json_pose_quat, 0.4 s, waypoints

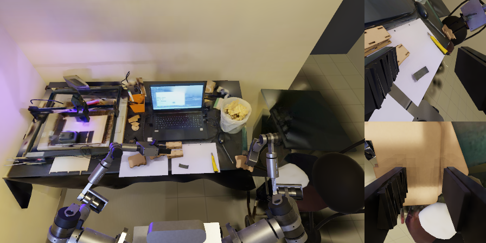R 430 -453 45, 6 -3 -100, 91 -41 7, 37. L 472 51 147, 14 -88 -46, -64 -43 63, 60. Camera -90 -8 1263, 56 -3 -83, -5 -100 1
{"right": {"position": [0.430, -0.453, 0.045], "rotation": [0.031, 0.839, 0.543, 0.018], "gripper": 0.037}, "left": {"position": [0.472, 0.051, 0.147], "rotation": [0.465, 0.813, -0.260, 0.235], "gripper": 0.060}}

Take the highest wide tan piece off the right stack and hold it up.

{"right": {"position": [0.422, -0.450, 0.050], "rotation": [0.182, 0.817, 0.534, 0.114], "gripper": 0.036}, "left": {"position": [0.462, 0.063, 0.154], "rotation": [0.499, 0.832, -0.134, 0.203]}}
